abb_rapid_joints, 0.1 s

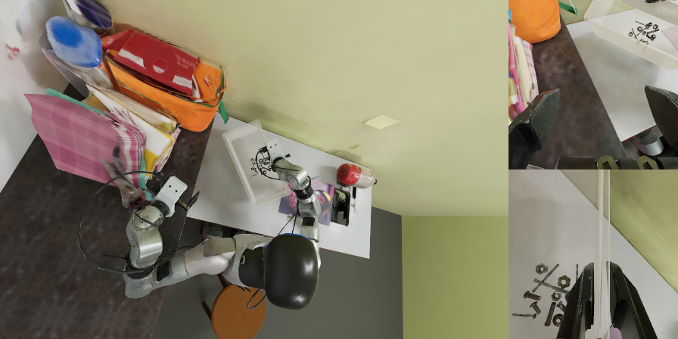R joints -83 -19 38 19 64 77 -27, 410 2 159, 67 18 -72, 58 -73 36, 10. L joints 49 64 103 -34 -71 76 -54, 160 280 245, 73 -32 -60, -37 -93 4, 82. Camera 84 237 864, 29 -24 -93, 22 -92 31
T_ROB_R: MoveAbsJ [-82.7,-19.1,38.2,18.9,63.6,77.2,-26.6], vmax, fine, tool0;
T_ROB_R: g_MoveTo 10.1;
T_ROB_L: MoveAbsJ [49.0,64.1,102.8,-34.4,-70.7,76.1,-53.7], vmax, fine, tool0;
T_ROB_L: g_MoveTo 82.2;

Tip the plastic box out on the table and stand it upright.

T_ROB_R: MoveAbsJ [-85.4,-20.8,46.1,10.0,60.0,79.7,-26.9], vmax, fine, tool0;
T_ROB_R: g_MoveTo 0.0;
